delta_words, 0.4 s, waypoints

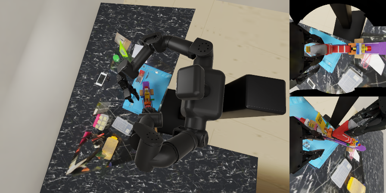R -81 1137 186, 36 81 -46, -91 20 -37, 40. L 29 1077 106, -3 96 27, -100 -1 -8, 47. Camera 1259, 0 98 19, 100 0 0

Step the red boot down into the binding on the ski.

R right 0 tipaway 0 open 1 L left 1 tipaway 0 open 20
